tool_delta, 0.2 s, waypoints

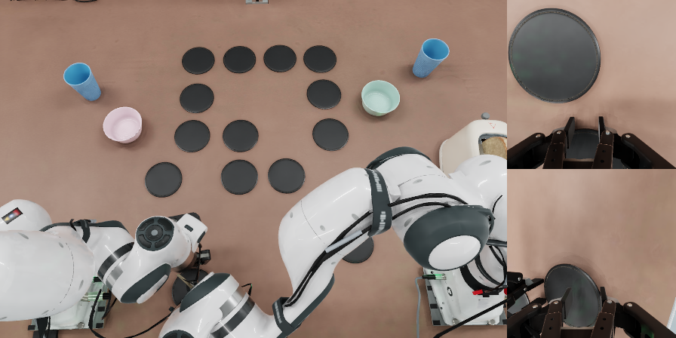R -156 993 12, -6 97 22, 17 23 -96, 42. L -191 1021 108, 2 100 -5, 98 -1 19, 36. Camera 1032, -1 93 36, 100 2 0

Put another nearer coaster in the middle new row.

R502492497502500501501 L499500503501501500499
